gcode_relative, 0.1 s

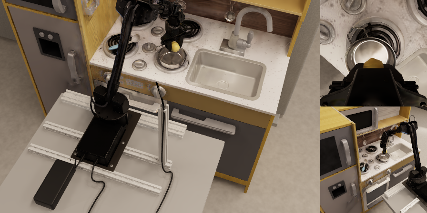R 372 -60 156, 0 1 -100, 75 -66 0, 31. Camera -637 -380 1186, 57 21 -79, 34 -94 0

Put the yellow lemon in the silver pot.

G91 G1 X0.0 Y-0.6 Z-0.4 A0.0 B0.0 C0.0 S0.0
